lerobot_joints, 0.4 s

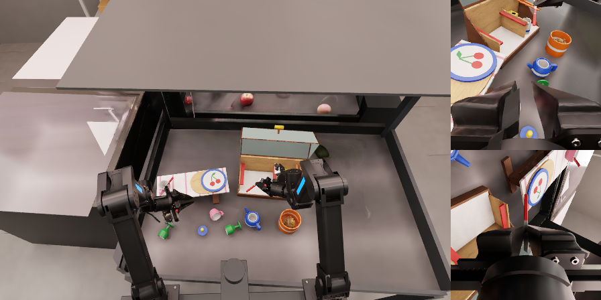R joints 5 137 50 45 -40 42, 422 -100 227, 51 68 -53, 4 59 80, 6. L joints 14 130 56 -10 64 -106, 351 179 249, 25 -86 -44, -91 -37 20, 18. Camera -84 30 1219, 57 0 -82, -3 -100 -2
{"right_j1.pos": 4.8, "right_j2.pos": 137.1, "right_j3.pos": 50.4, "right_j4.pos": 45.2, "right_j5.pos": -39.6, "right_j6.pos": 41.6, "right_grip.pos": 7, "left_j1.pos": 13.9, "left_j2.pos": 130.3, "left_j3.pos": 55.7, "left_j4.pos": -10.1, "left_j5.pos": 63.6, "left_j6.pos": -106.4, "left_grip.pos": 21}

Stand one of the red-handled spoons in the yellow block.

{"right_j1.pos": 1.3, "right_j2.pos": 136.2, "right_j3.pos": 55.1, "right_j4.pos": 35.9, "right_j5.pos": -36.1, "right_j6.pos": 26.4, "right_grip.pos": 0, "left_j1.pos": 17.4, "left_j2.pos": 132.7, "left_j3.pos": 68.6, "left_j4.pos": -25.4, "left_j5.pos": 55.8, "left_j6.pos": -97.9, "left_grip.pos": 36}
